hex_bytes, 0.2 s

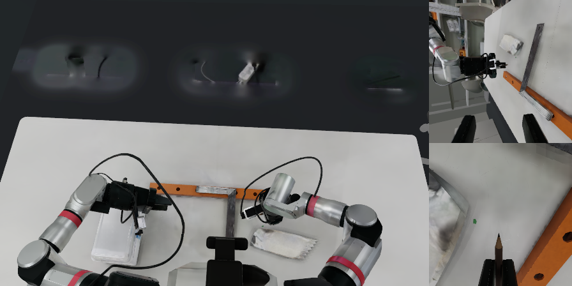R 199 1287 295, 0 100 0, -29 0 96, 6. L -177 1110 282, 92 37 -10, -37 93 -6, 49. Camera 1352, -1 91 42, 100 1 0

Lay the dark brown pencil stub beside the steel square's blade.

9148217EB8038074E7FFF8008008008008008006A2
